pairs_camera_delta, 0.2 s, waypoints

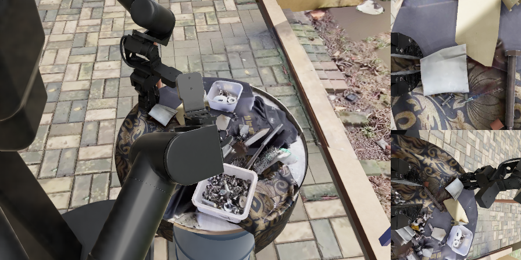R -24 3 829, -17 -8 98, 97 -18 15, 31. L -150 -79 1126, 1 64 77, -55 64 -53, 20. Camera 824, 0 -64 -77

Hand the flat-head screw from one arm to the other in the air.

R: position x=+0 y=+0 z=+0 rotation rx=+0.0 ry=+0.1 rz=+0.0 grip=-1 | L: position x=+0 y=+0 z=+1 grip=-20
